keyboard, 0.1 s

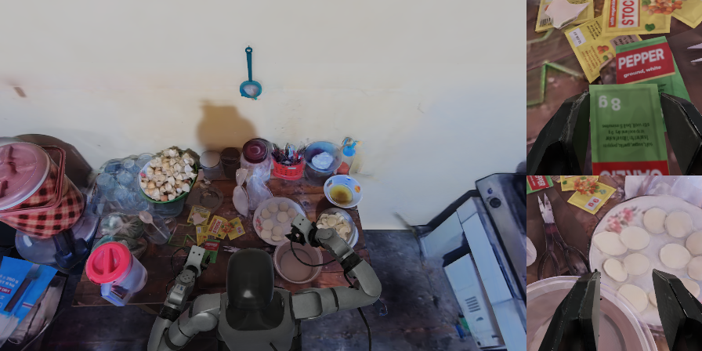R 105 1051 449, -67 62 41, 53 0 85, 37. L -229 1145 396, 15 58 80, 95 14 -28, 51. Camera 1190, 0 83 55, 100 -1 0

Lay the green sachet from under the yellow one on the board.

R> x1 L> d6 s3 k1 e4 x10
